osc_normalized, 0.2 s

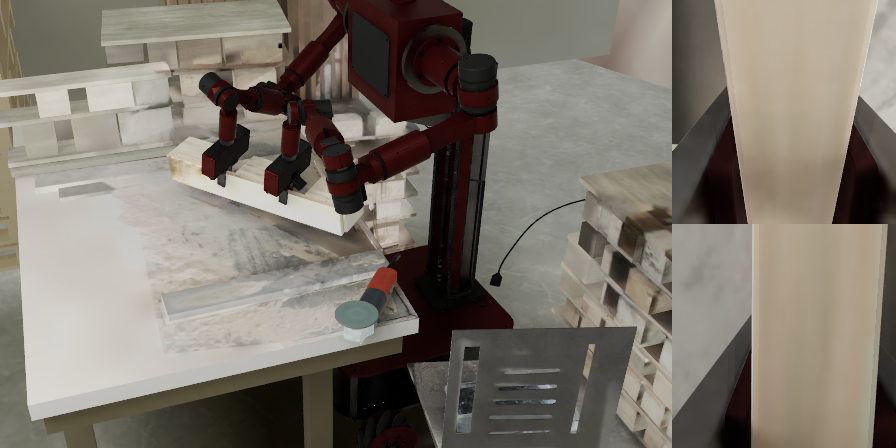R 486 -103 110, 3 -29 -96, -81 -57 15, 16. L 365 68 119, 1 -25 -97, 81 58 -14, 16. Camera 1002 1906 1270, -33 -78 -54, -92 39 0

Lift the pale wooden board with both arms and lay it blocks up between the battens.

[0.028, 0.002, -0.008, -0.001, 0.011, 0.061, 1.00, -0.016, -0.034, 0.000, -0.002, 0.011, 0.065, 1.00]
